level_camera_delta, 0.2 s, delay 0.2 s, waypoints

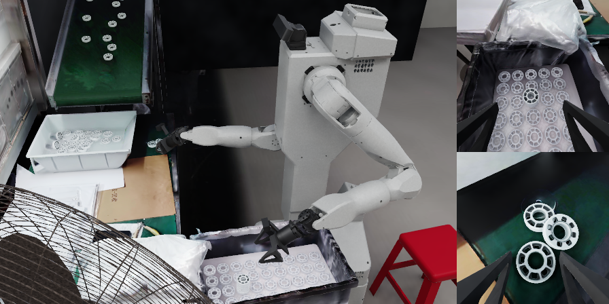R -340 1262 1888, -62 64 45, 58 -1 81, 61. L 110 1169 1094, -79 60 -9, -11 0 99, 85. Camera 1279, 0 56 83, 100 0 0

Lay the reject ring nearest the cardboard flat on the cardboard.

R498500500499499500475 L500500500500501500501
